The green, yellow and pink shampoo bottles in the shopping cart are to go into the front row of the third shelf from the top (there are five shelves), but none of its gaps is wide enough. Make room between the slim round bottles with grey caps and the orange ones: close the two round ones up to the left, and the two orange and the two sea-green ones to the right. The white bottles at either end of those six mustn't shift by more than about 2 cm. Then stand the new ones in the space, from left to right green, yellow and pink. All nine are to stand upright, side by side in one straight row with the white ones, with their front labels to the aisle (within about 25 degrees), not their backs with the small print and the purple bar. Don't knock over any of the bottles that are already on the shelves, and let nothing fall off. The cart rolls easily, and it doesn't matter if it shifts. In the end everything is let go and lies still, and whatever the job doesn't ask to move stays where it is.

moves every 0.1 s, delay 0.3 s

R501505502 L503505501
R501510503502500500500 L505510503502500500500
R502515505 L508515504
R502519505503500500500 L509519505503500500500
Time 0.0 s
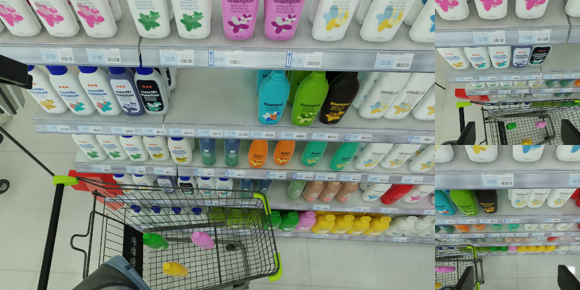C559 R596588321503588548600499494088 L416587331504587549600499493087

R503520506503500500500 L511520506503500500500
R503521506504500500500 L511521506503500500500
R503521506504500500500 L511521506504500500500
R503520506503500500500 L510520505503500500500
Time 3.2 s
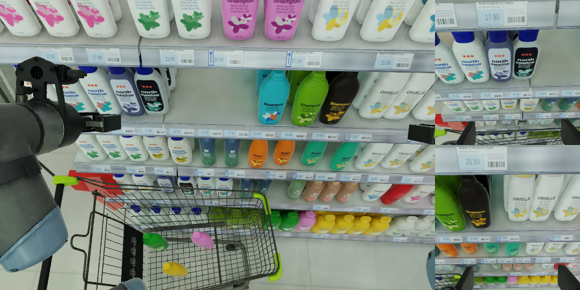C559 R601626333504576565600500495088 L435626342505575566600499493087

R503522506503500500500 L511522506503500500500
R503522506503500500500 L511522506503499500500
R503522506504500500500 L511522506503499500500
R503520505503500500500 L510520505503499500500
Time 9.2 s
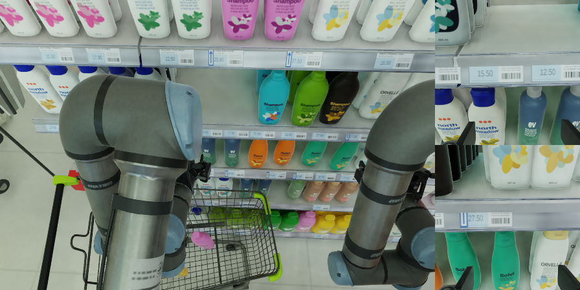C559 R610699355505544590600500495087 L473699362505544590600500494087

R502519505 L509519505
R502518504502500500500 L509518505502500500500
R502516504502500500500 L508516504502500500500
R502515504 L507515504
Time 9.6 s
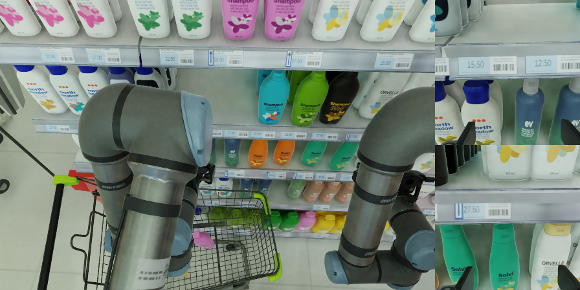C559 R611704356505541591600500495087 L476704364505541591600500494087

R502513504502500500500 L507513504502500500500
R502512503 L506512503
R502511503502500500500 L506511503502500499500
R502510502 L505510503
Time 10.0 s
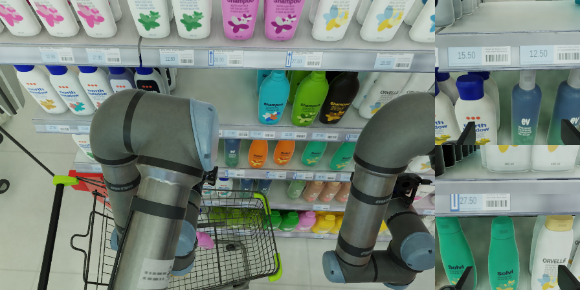C559 R611708357505540592600500495087 L478708365505540592600500494087

R502509502 L504509502
R501509502502500500500 L504508502502500500500
R501508502 L504507502
R501507502 L503507502
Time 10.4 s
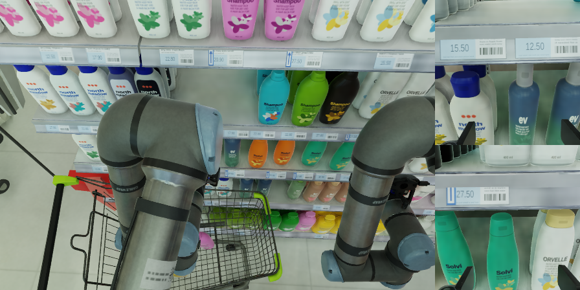C559 R612710358505539592600500495087 L479711365505539592600500494087

R501506501 L503506502
R501506501 L503506501
R501505501 L502505501
R501505501 L502505501
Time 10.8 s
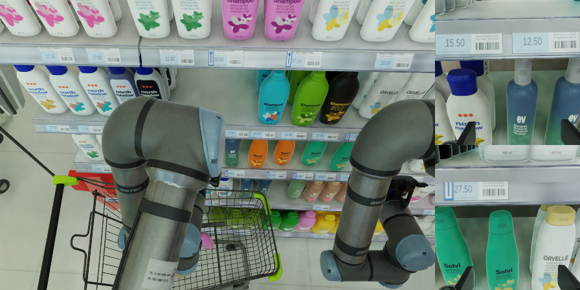C559 R612712358505538593600500495087 L480712366505538592600500494087

R501505501501500500500 L502504501501500500500
R501504501 L502504501
R501504501 L502504501
R501504501 L502504501
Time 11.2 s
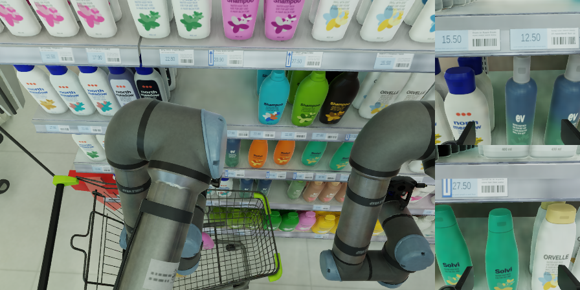C559 R612713359505537593600500495087 L480713366505538593600500494087

R500504501 L502504501
R500504500 L502504501
R500504500 L502504501
R501504500501500500500 L502504501501500500500
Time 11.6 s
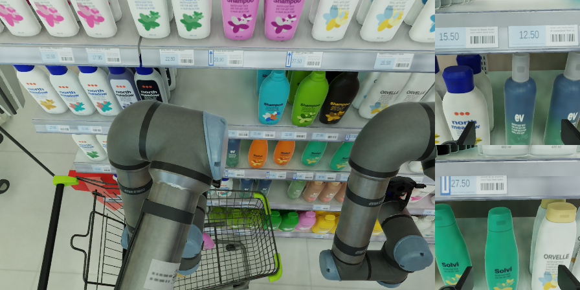C559 R612714359505537593600500495087 L481714366505537593600500494087

R501504501 L501504501
R501503501 L501503501
R501502500
hold
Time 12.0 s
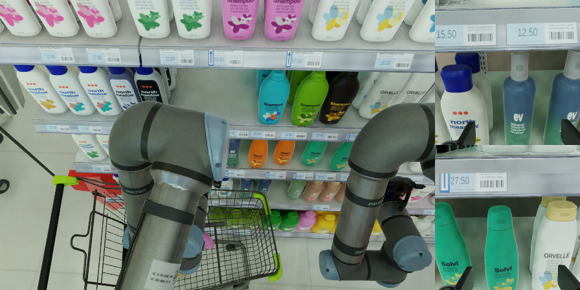C559 R612715359505536593600501495087 L481715366505537593600500494087

hold
hold
hold
hold
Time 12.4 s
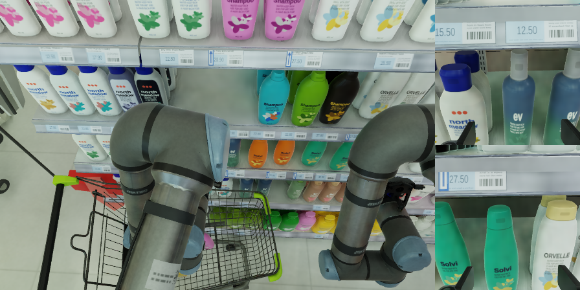C559 R613715359505536593600501495087 L482716367505536593600500494087

hold
R498499506503500499465 L501499505503500499468
R497498511506500499465 L502498510505500499468
R496497516508500499465 L503497515508500499468
R495497520510500499490 L503496519509500499490
R495496522511500499477 L503496521510500500480
R495496522511500499492 L503496522510499500494
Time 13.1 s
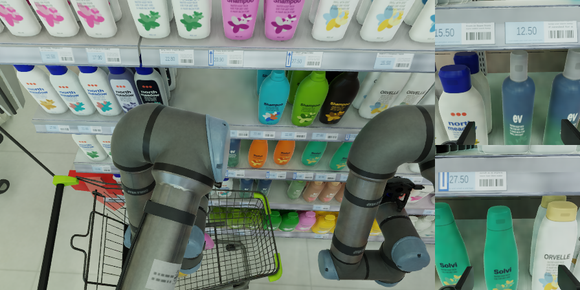C559 R612715361505533594600500495075 L482715368506534594600500494076

R495496523512500500500 L503496522510499500500
R495496523512500500500 L503496522510499499500
R495496523512500500500 L504496521511500499500
R494496522512500500500 L504496521511500499500
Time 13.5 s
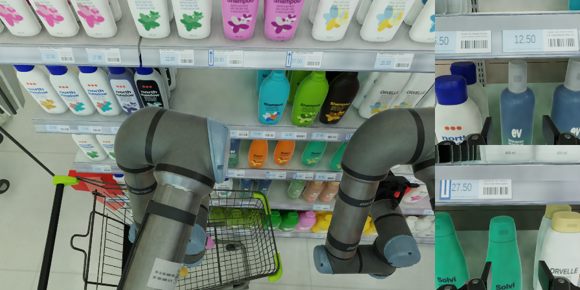C559 R611714366505524597600500495052 L483714373505526597600500494055

R494496522512500499500 L504496522511500499500
R494496522512500499500 L503496522511500499500
R495496523509500499500 L503496522510500500500
R495497523506500500500 L503496522508500500500
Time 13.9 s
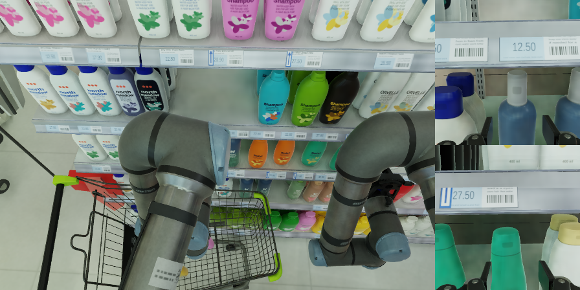C559 R610713371505515599600500495053 L484713378505517598600500495055

R496498523503500500500 L503496522506500500500
R497499523 L503496522504500500500
R498499523 L503497522
R499498524 L502498522
